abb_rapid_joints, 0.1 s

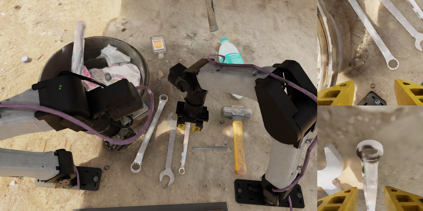R joints 45 113 75 -62 -14 49, 193 -62 25, -28 5 -96, -9 -100 -2, 29. L joints -66 62 62 -73 -6 -18, 102 125 183, 22 -21 -95, -73 -68 -2, 43. Camera -113 12 734, 48 4 -88, 8 -100 -1
T_ROB_R: MoveAbsJ [45.0,113.1,74.6,-61.5,-13.5,49.1], vmax, fine, tool0;
T_ROB_R: g_MoveTo 28.8;
T_ROB_L: MoveAbsJ [-66.2,62.4,62.3,-73.4,-6.4,-17.9], vmax, fine, tool0;
T_ROB_L: g_MoveTo 43.4;

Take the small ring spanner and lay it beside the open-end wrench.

T_ROB_R: MoveAbsJ [45.1,113.4,73.7,-61.5,-13.0,48.2], vmax, fine, tool0;
T_ROB_R: g_MoveTo 29.1;
T_ROB_L: MoveAbsJ [-66.2,62.5,62.3,-73.4,-6.4,-17.9], vmax, fine, tool0;
T_ROB_L: g_MoveTo 42.9;
